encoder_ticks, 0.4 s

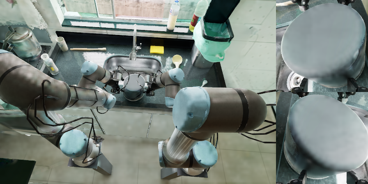R joints 93 -85 140 -165 -62 96, 418 -16 79, 27 48 -83, 96 -3 29, 70. L joints 63 -85 144 -177 -109 -116, 417 131 78, 24 -50 -83, -95 3 -29, 70. Camera -167 6 968, 52 2 -85, 7 -100 2
3110,1076,3643,176,1340,3137,70,2760,1078,3684,36,806,729,70

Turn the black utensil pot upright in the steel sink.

3101,1087,3449,632,1369,3123,70,2827,1076,3495,486,682,757,70
